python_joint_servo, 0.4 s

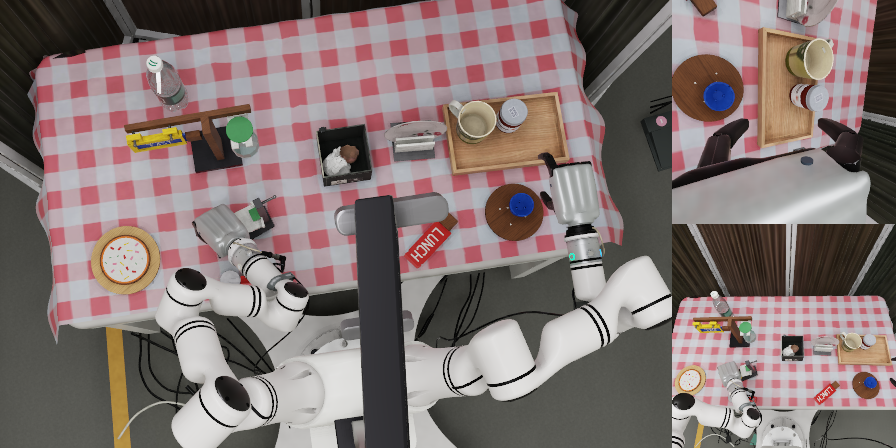R joints 19 -65 -16 -94 -74 101 -4, 343 -416 223, 52 19 -83, 85 2 53, 68, tips 3 58 131, 4 143 138, -8 89 82, -26 88 79, -46 93 78. L joints -57 -115 -18 -89 -5 106 57, 355 223 35, 0 0 -100, 87 48 0, 36, tips -3 66 132, -2 124 139, 9 85 83, 27 86 78, 45 93 75. Camera 37 37 1814, 17 -2 -99, -14 -99 0
right.servo_j([0.337, -1.130, -0.272, -1.647, -1.299, 1.763, -0.069])
right.gripper.move(0.068)
right.move_thumb(0.003, 0.058, 0.131)
right.move_index(0.004, 0.143, 0.138)
right.move_middle(-0.008, 0.089, 0.082)
right.move_ring(-0.026, 0.088, 0.079)
right.move_little(-0.046, 0.093, 0.078)
left.servo_j([-1.001, -2.014, -0.320, -1.556, -0.088, 1.851, 0.987])
left.gripper.move(0.036)
left.move_thumb(-0.003, 0.066, 0.132)
left.move_index(-0.002, 0.124, 0.139)
left.move_middle(0.009, 0.085, 0.083)
left.move_ring(0.027, 0.086, 0.078)
left.move_little(0.045, 0.093, 0.075)

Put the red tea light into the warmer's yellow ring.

right.gripper.move(0.075)
left.servo_j([-0.994, -2.038, -0.305, -1.506, -0.076, 1.823, 0.976])
left.gripper.move(0.000)
